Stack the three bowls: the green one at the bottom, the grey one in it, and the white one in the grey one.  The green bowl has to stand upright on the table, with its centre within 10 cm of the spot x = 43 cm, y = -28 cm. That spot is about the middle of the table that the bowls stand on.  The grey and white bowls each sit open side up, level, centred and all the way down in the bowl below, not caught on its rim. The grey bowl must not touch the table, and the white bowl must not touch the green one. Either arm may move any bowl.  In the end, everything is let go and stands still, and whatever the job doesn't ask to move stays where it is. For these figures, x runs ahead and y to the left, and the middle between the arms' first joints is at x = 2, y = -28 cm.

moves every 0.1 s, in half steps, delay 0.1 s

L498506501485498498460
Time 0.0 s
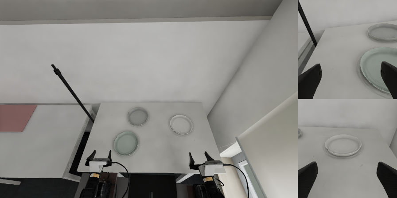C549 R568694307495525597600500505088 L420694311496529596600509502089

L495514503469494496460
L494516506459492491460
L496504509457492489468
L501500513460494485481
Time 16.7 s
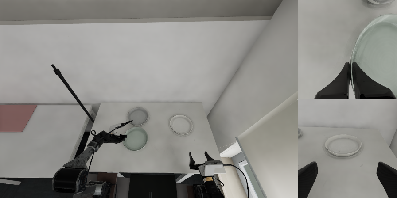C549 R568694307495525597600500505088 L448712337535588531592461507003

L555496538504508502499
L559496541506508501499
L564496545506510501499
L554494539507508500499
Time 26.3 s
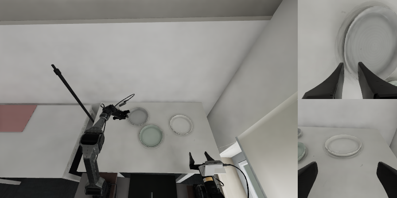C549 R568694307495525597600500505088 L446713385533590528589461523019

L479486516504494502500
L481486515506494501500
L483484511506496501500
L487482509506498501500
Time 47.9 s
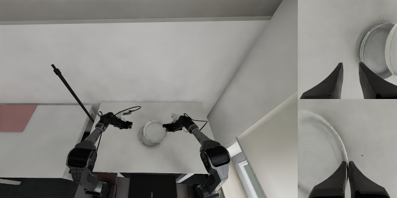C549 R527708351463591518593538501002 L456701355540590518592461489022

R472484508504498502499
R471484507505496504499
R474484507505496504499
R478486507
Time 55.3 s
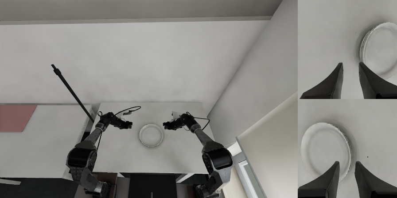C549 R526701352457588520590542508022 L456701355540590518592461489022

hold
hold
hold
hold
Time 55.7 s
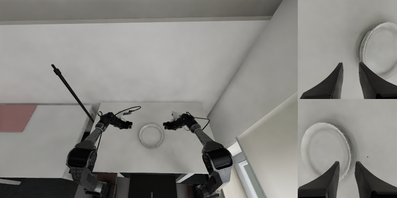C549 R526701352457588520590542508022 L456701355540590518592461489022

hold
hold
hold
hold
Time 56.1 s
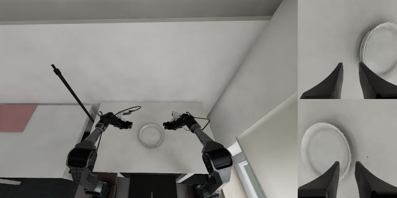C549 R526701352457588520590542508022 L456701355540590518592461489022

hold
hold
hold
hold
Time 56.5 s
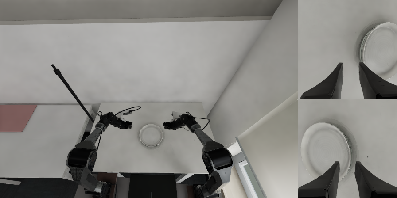C549 R526701352457588520590542508022 L456701355540590518592461489022

done
